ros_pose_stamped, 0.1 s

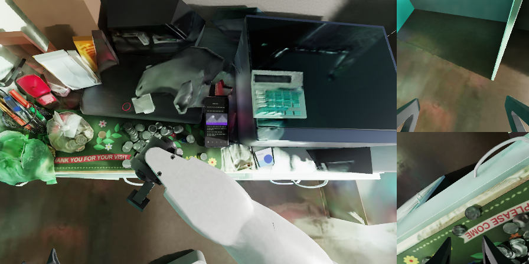R 703 -237 62, -2 0 -100, 83 56 -1, 32. L 594 299 -233, 78 8 -62, -1 -99 -14, 89. Base. Camera 656 -258 590, 21 -19 -96, -37 -93 10
right_pose: {position: {x: 0.7027, y: -0.2372, z: 0.0623}, orientation: {x: -0.467, y: -0.884, z: 0.004, w: 0.008}}
right_gripper: {position: 0.0316}
left_pose: {position: {x: 0.5939, y: 0.2991, z: -0.2332}, orientation: {x: -0.900, y: 0.034, z: -0.430, w: 0.063}}
left_gripper: {position: 0.0894}
base: {forward: 0.0000, left: 0.0000, turn_left: 0.000}

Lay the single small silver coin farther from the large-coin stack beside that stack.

right_pose: {position: {x: 0.7063, y: -0.2368, z: 0.0661}, orientation: {x: -0.409, y: -0.912, z: 0.001, w: -0.001}}
right_gripper: {position: 0.0319}
left_pose: {position: {x: 0.5939, y: 0.2991, z: -0.2332}, orientation: {x: -0.900, y: 0.033, z: -0.430, w: 0.063}}
left_gripper: {position: 0.0891}
base: {forward: -0.0001, left: -0.0001, turn_left: -0.001}
